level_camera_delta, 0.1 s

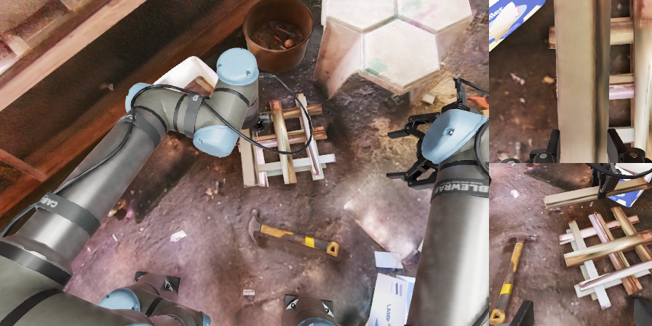R 273 596 183, -63 77 11, 16 0 99, 88. L -44 746 304, 1 100 0, 100 -1 9, 44. Camera 914, -6 96 28, 100 7 0

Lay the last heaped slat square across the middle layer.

R500500500 L521557520500495500460
